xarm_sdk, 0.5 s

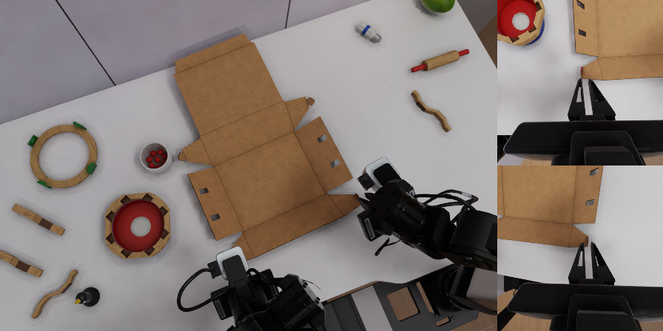R 221 -200 79, 52 10 -85, 16 -99 -2, 12. L 191 67 63, 60 1 -80, 1 -100 0, 11. Camera 171 51 843, 24 -9 -97, -36 -93 0
right.set_servo_cartesian([221.0, -199.9, 78.9, -179.0, -31.7, 8.5])
right.set_gripper_position(103)
left.set_servo_cartesian([191.1, 66.7, 63.3, -179.9, -36.7, 0.5])
left.set_gripper_position(97)

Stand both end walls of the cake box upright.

right.set_servo_cartesian([292.3, -220.0, 84.0, -145.5, -13.3, -6.3])
right.set_gripper_position(161)
left.set_servo_cartesian([222.4, 89.0, 74.4, -210.0, -22.8, 21.6])
left.set_gripper_position(93)
